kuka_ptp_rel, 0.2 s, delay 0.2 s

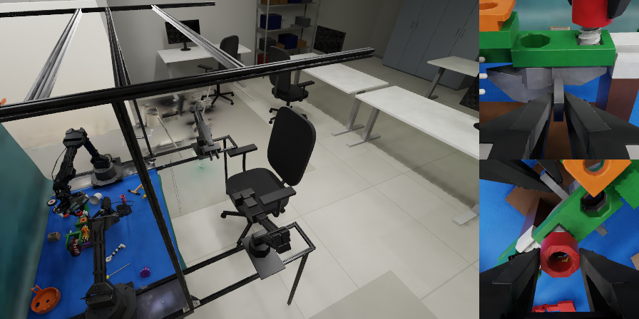R joints -16 14 3 0 72 -55, 117 -69 144, -1 -1 -100, 79 61 -1, 27. L joints -14 50 -8 80 84 -132, 82 -42 76, 98 -13 -13, -13 -99 0, 6. Camera -346 1033 1182, -32 -70 -63, -91 42 0

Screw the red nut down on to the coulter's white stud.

R: PTP_REL {A1 0.04, A2 0.03, A3 0.14, A4 -0.01, A5 -0.18, A6 0.03}
R: GRIP(0.0)
L: PTP_REL {A1 0.00, A2 -0.12, A3 0.07, A4 0.18, A5 -0.30, A6 -0.14}
L: GRIP(0.0)
